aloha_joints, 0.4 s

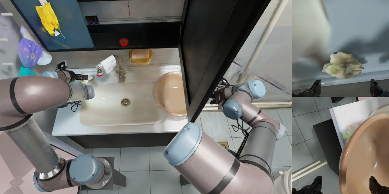R joints 44 -114 145 -115 -59 -25, 365 -295 123, 33 41 -85, 30 81 50, 87. L joints 99 -65 125 -187 -104 18, 595 469 71, 62 -15 -77, 24 97 0, 88. Camera -98 32 1008, 48 1 -88, -2 -100 -2
[1.726, -1.130, 2.178, -3.269, -1.817, 0.323, 1.00, 0.762, -1.994, 2.526, -2.015, -1.026, -0.430, 1.00]

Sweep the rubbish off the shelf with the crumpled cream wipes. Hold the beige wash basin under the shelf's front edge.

[1.729, -1.064, 2.186, -3.396, -1.835, 0.313, 1.00, 0.793, -1.947, 2.553, -2.109, -1.023, -0.393, 0.89]
